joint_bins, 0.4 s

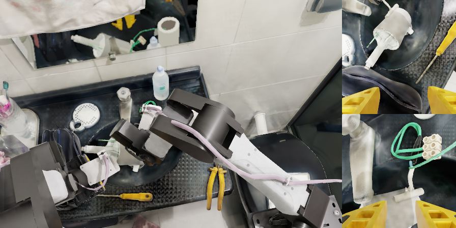R joints 50 151 74 16 30 65, 364 78 76, 64 0 -77, -30 -92 -25, 27. L joints 14 92 14 6 21 83, 220 225 186, 37 -27 -89, -90 -34 -27, 48. Camera -39 69 1027, 42 -8 -90, -20 -98 0

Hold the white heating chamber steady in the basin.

129 124 126 126 129 129 75 128 128 128 128 128 128 130
